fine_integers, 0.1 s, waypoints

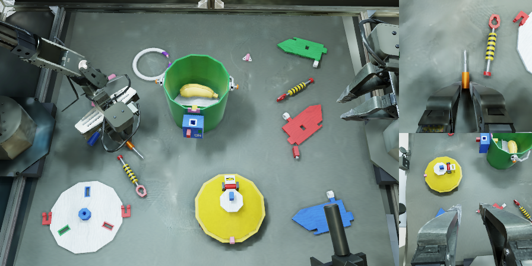R -66 -219 310, 0 64 -77, 100 0 0, 23. L 3 195 16, -35 -34 -87, -72 70 2, 11. Camera -374 3 836, 44 2 -90, 3 -100 -1
-6588,-21853,30957,-18215,-18159,-6587,2266,329,19539,1572,10402,-24424,2412,1088

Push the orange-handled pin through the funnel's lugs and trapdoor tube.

-6656,-21781,30871,-18330,-18115,-6510,2296,-1525,17425,5932,11943,-23854,2911,0
